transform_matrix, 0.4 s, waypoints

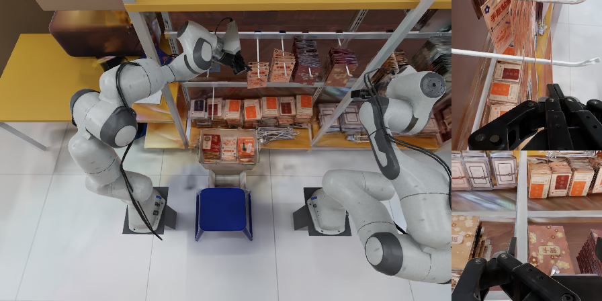R 352 -512 869, 51 1 -86, 1 100 1, 87. L 518 -48 841, 9 -72 -69, -99 -11 -1, 3. Camera -244 23 1705, 39 2 -92, 1 -100 -2
right matrix: -0.858 0.009 0.513 0.352 0.014 1.000 0.006 -0.512 -0.513 0.012 -0.858 0.869; gripper: 0.087
left matrix: 0.071 -0.994 0.087 0.518 -0.689 -0.112 -0.716 -0.048 0.721 -0.009 -0.693 0.841; gripper: 0.003

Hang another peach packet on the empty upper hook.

left matrix: 0.086 -0.993 0.079 0.518 -0.686 -0.117 -0.718 -0.046 0.723 0.007 -0.691 0.843; gripper: 0.018
